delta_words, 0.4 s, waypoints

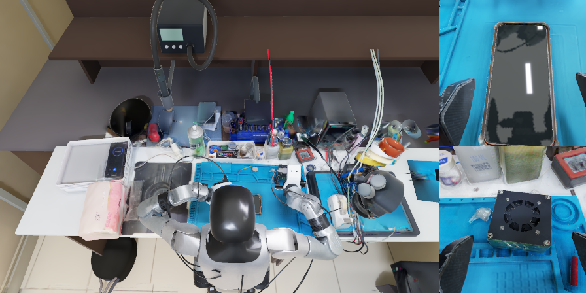R 261 927 492, 6 57 82, 100 1 -7, 82. L 38 920 389, 80 60 7, 6 4 -100, 82. Camera 982, -1 82 57, 100 2 0

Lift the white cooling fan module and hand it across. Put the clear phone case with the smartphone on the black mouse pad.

R up 1 L right 21 down 5 cw 3
